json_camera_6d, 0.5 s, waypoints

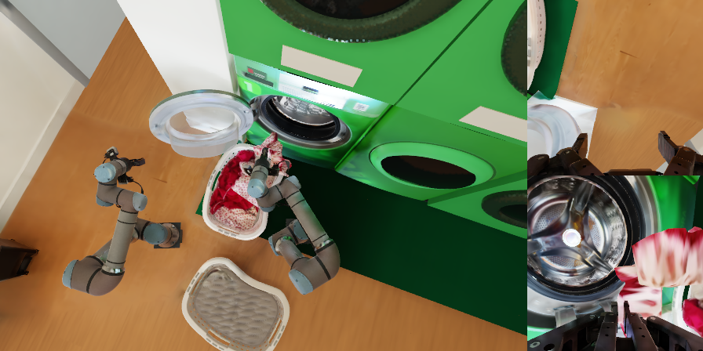R 11 -130 1523, 15 -64 75, -12 74 66, 9. L -685 -81 1540, -2 -24 97, -100 5 0, 87. Camera 2087, 0 -24 -97
{"right": {"position": [0.011, -0.130, 1.523], "rotation": [0.981, 0.191, -0.031, -0.124, 0.745, 0.656], "gripper": 0.009}, "left": {"position": [-0.685, -0.081, 1.540], "rotation": [0.045, 0.969, 0.243, -0.999, 0.048, -0.004], "gripper": 0.087}}

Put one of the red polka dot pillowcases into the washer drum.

{"right": {"position": [0.143, -0.337, 1.571], "rotation": [0.974, 0.219, -0.056, -0.018, 0.323, 0.946], "gripper": 0.000}, "left": {"position": [-0.685, -0.082, 1.540], "rotation": [0.045, 0.969, 0.243, -0.999, 0.048, -0.004], "gripper": 0.087}}
